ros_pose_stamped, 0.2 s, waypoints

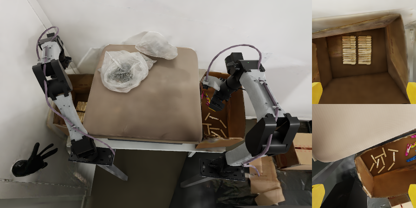R 288 -241 565, 5 20 -98, 94 -34 -2, 93. L 425 587 446, 0 31 -95, 100 0 0, 93. Camera -149 3 1281, 46 3 -89, 11 -99 2
right_pose: {position: {x: 0.2878, y: -0.2410, z: 0.5647}, orientation: {x: -0.815, y: -0.571, z: -0.078, w: 0.066}}
right_gripper: {position: 0.0935}
left_pose: {position: {x: 0.4250, y: 0.5871, z: 0.4455}, orientation: {x: -0.699, y: -0.698, z: -0.109, w: 0.110}}
left_gripper: {position: 0.0925}

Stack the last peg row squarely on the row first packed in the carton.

finished: true
